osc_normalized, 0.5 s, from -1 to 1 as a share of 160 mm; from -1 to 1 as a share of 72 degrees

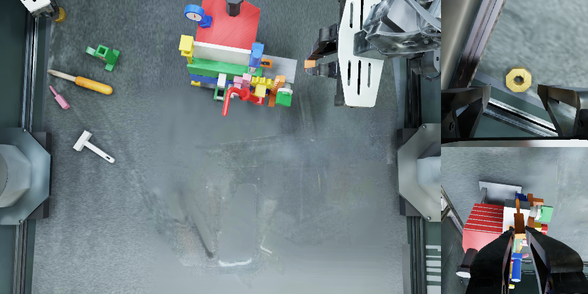R 169 -143 231, 11 28 -95, -99 5 -10, 11. L 375 380 43, -1 1 -100, -90 -44 0, 54. Camera 2 -2 719, 8 1 -100, -1 -100 -1

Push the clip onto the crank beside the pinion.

[0.083, 0.230, -0.113, 0.126, 0.041, -0.062, 1.00, 0.000, 0.000, 0.000, 0.000, 0.000, 0.000, -0.80]
